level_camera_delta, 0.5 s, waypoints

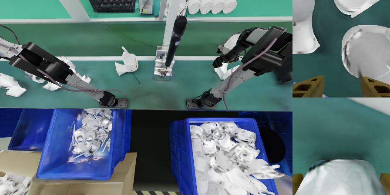R 540 643 438, -1 100 -2, 95 1 33, 88. L -621 515 328, -7 99 15, 89 -1 46, 41. Camera 692, -3 96 28, 100 3 0

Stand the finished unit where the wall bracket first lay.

R500500500501500501506 L501508503500500499501
